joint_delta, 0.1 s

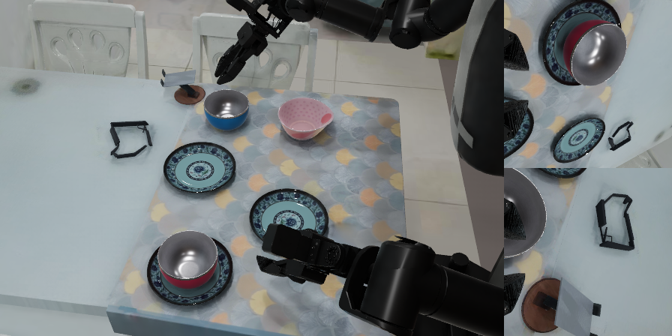R joints -32 -23 0 -81 7 60 47, 624 -344 105, 61 29 -74, 34 -94 -9, 36. L joints 12 26 22 -124 70 70 5, 422 227 130, 64 -49 -59, -17 -84 52, 31. Camera 343 879 995, 11 -70 -70, -99 -15 0

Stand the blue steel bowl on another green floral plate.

R501502500509500491497499 L524503504488509483502501
